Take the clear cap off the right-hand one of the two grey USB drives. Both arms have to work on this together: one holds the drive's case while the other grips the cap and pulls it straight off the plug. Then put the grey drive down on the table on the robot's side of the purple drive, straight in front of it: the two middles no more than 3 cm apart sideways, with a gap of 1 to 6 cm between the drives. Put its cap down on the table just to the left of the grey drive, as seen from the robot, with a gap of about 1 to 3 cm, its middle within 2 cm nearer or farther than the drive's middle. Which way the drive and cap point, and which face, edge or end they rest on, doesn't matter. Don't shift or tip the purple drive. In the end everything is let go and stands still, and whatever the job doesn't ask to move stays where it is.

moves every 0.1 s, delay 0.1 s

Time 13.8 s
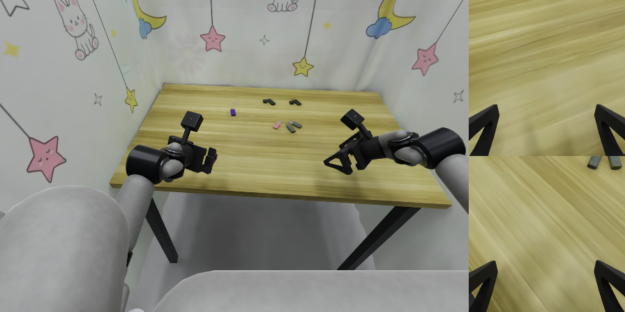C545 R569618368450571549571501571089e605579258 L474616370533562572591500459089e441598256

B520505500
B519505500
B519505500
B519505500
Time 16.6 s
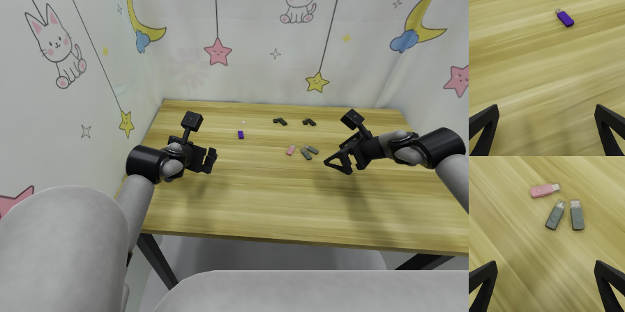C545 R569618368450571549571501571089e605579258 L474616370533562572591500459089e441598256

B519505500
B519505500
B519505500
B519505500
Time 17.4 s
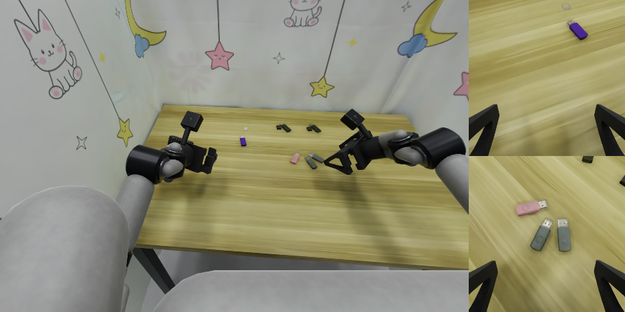C545 R569618368450571549571501571089e605579258 L474616370533562572591500459089e441598256

B520505500
B519505500
B519505500
B519505500
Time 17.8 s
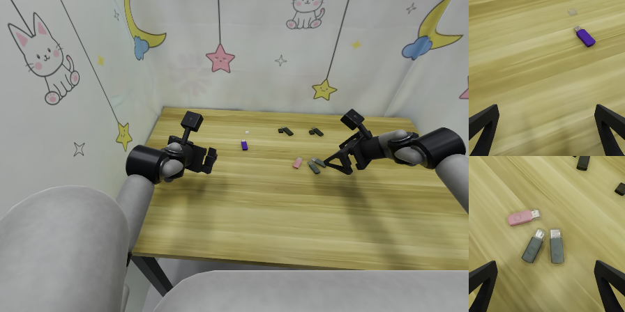C545 R569618368450571549571501571089e605579258 L474616370533562572591500459089e441598256

B519505500
B519505500
B515503500
B510502500
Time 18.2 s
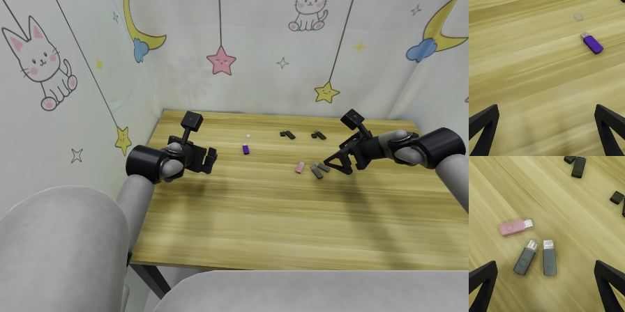C545 R569618368450571549571501571089e605579258 L474616370533562572591500459089e441598256

B505502500
hold
hold
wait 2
R500509501500499500460
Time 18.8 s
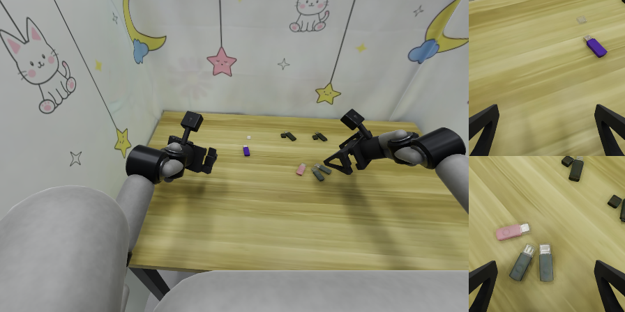C545 R569618368450571549571501571089e605579258 L474616370533562572591500459089e441598256

R499518501500498500460
R499522500500498500460
R498511500500499500476
R498508501500499501492
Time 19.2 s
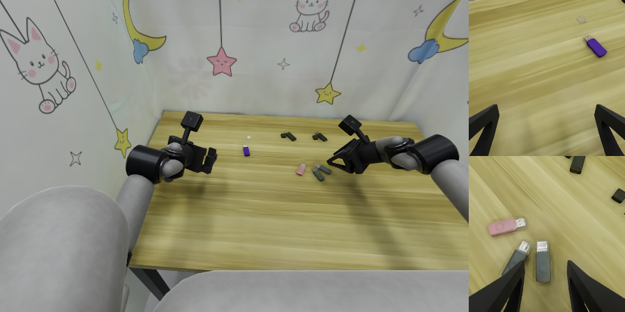C545 R570623369450571549570500572035e604580258 L474616370533562572591500459089e441598256

R498510500500498501500
R498512500
R497508500
R497508499
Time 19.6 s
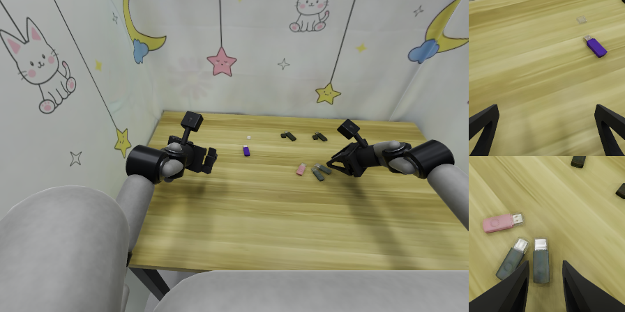C545 R570627369449571549569500572030e604580259 L474616370533562572591500459089e441598256

R497507499500498500500
R497508500
R497507500
R497503499
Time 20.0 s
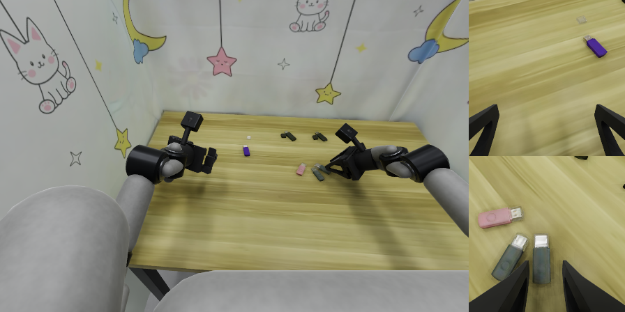C545 R570631369449571548569500573030e603581259 L474616370533562572591500459089e441598256

R497500499
R497499500
R498499500
R497500499
R498500499
hold
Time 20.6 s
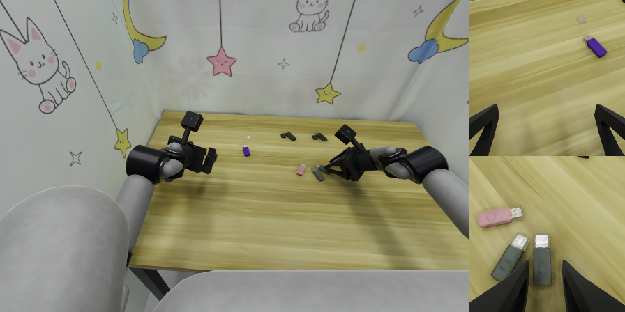C545 R569630369448571548568500573030e603581259 L474616370533562572591500459089e441598256

hold
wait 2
R499502500
R497505500500498500500
R498505499
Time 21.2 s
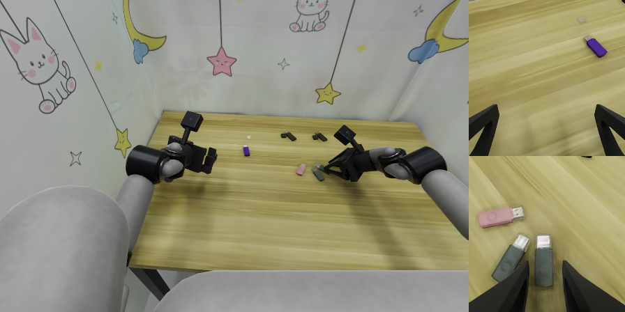C545 R569632368448571547567501574030e603582259 L474616370533562572591500459089e441598256

R500503500
R501502502
R501503501
hold
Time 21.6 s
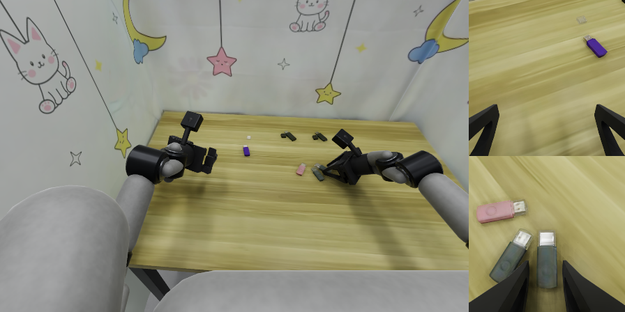C545 R568634368447571546567501575030e602582259 L474616370533562572591500459089e441598256

R500501501
hold
R500502500
R501503500
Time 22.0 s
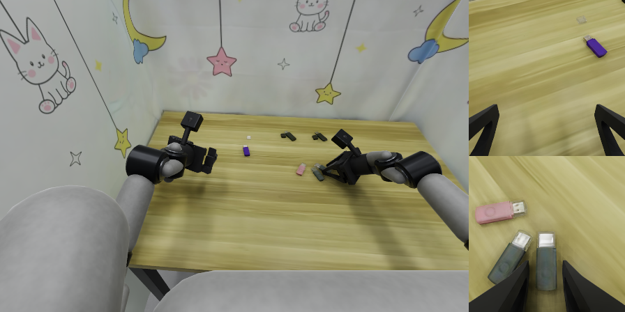C545 R568634369447571547566500575030e602582259 L474616370533562572591500459089e441598256

R501504499
R500500500500500500500
R500500500
hold
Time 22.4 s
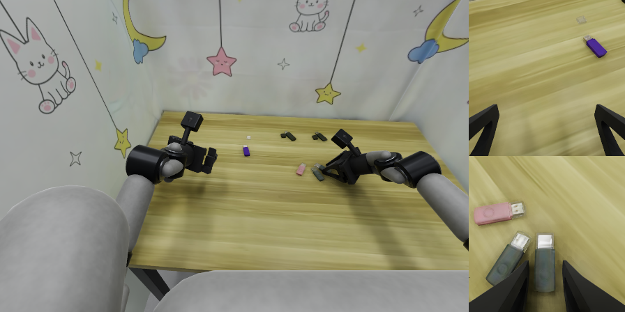C545 R568634369447570547566500575030e602582259 L474616370533562572591500459089e441598256

hold
hold
R501500500500500500470 L500499499500500500460
R501500500500500500470 L500499500500500500460
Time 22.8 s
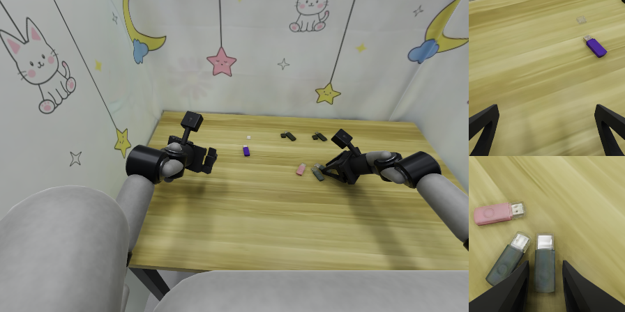C545 R568634369447570547566500575024e602582259 L474616370533562572591500459083e441598256

R500499499499500500484 L500499500500500500460
R500499499499500500484 L500499500500500500478
R499499499499500500484 L500499500500500500494
hold
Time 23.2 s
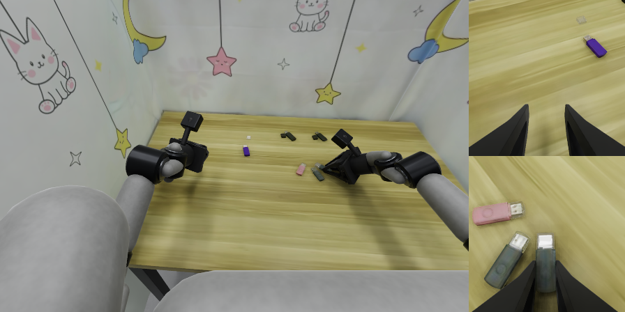C545 R568634369447570547566500575017e602582259 L474616370533562572591500459033e441598256

hold
hold
R500487500 L510503504500508500500
R501475501 L519507509501516499500
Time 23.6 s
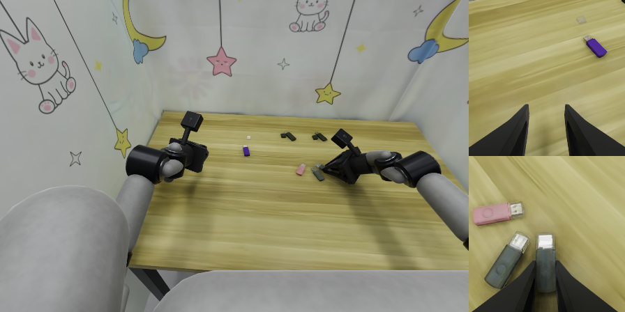C545 R568634369447571546566501575017e602581260 L475617371535561571590499456033e439596258

R492466503501495500490 L523508512502520499500
R487464505502490499490 L521506512502519500500
R489472506502492500490 L513503508501512500500
R481484506502491500490 L513502507501512500500
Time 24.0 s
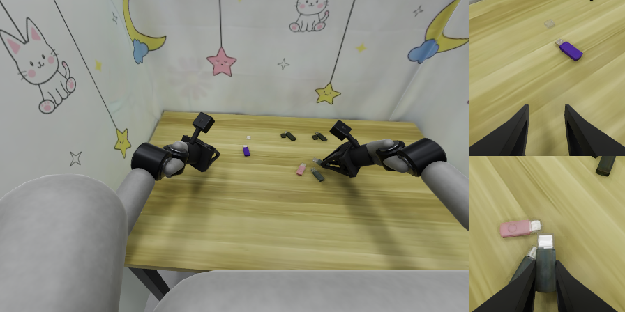C545 R564625368443571541560502580017e604579262 L483620374551559562578499437033e435592262

R471494505501489499490 L516505508502515500500
R474497504501491499490 L515505507501513500500
R474491509503492500490 L512502505501512500500
R471493510503490500490 L515502503501515499500
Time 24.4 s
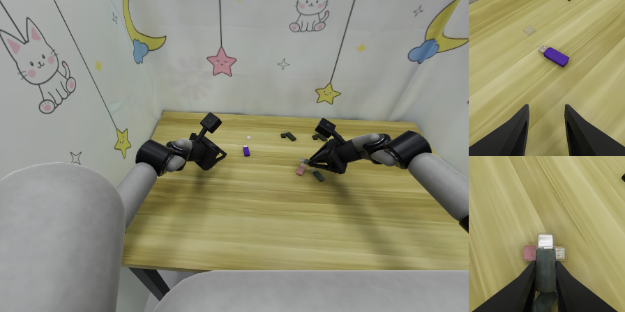C545 R554625368438572532549503587017e602577266 L488623377562558553565499424033e433588267

R471495507502491501490 L513503501501513499500
R472494508503491501490 L507501501501513500500
R470495508503489500490 L508500499501516499500
R471495507502491500490 L506499499500513499500
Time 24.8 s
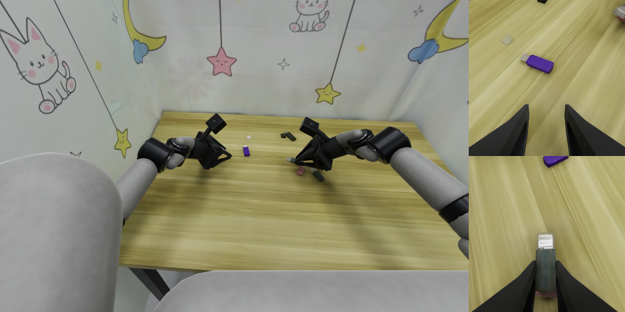C545 R542626369434571524537503593017e599577272 L493624377572557540549499413033e433585272

R471494508502491500490 L505499499500513499500
R469495509502489500490 L508500497501516499500
R471494507502491501490 L507499498501513499500
R471493508503491501490 L507498499501512499500
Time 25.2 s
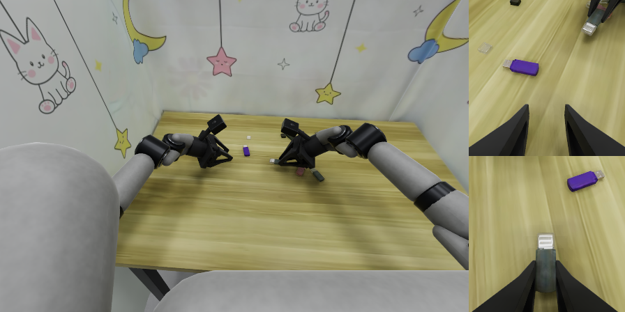C545 R530627370431571514523503597017e593577279 L494625376579556526532499405033e433582276

R472494508503491500490 L508499498500514499500
R472495506502491500490 L507499497500513499500
R482493506502494501490 L506497499501507499500
R487493507502496501490 L505498499501506499500
